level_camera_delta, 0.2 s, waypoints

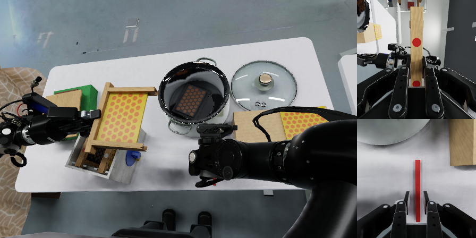R -10 681 139, 1 98 17, 100 1 -9, 27. L -265 408 200, 99 -8 11, -8 -100 1, 20. Camera 726, -16 90 40, 98 18 0

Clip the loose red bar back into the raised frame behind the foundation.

R500500500500500500501 L500500500500500500480
